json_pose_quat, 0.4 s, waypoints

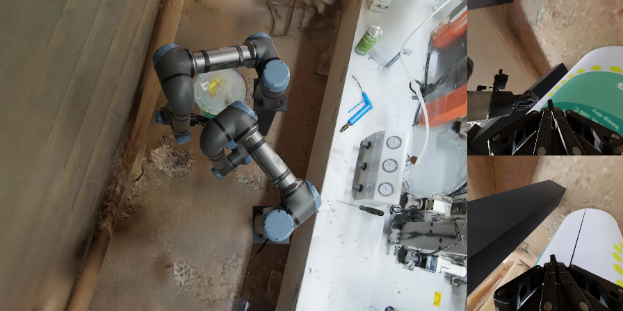R -138 298 -299, 16 68 -71, -83 -30 -47, 0. L -293 253 -279, 87 10 -48, -45 57 -69, 0. Camera -165 -284 1435, 0 20 -98, 100 2 0
{"right": {"position": [-0.138, 0.298, -0.299], "rotation": [0.363, -0.797, 0.469, 0.112], "gripper": 0.000}, "left": {"position": [-0.293, 0.253, -0.279], "rotation": [0.470, -0.419, 0.752, -0.194], "gripper": 0.000}}

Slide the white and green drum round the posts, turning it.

{"right": {"position": [-0.141, 0.329, -0.293], "rotation": [0.412, -0.797, 0.426, 0.119]}, "left": {"position": [-0.291, 0.274, -0.276], "rotation": [0.473, -0.425, 0.758, -0.144]}}
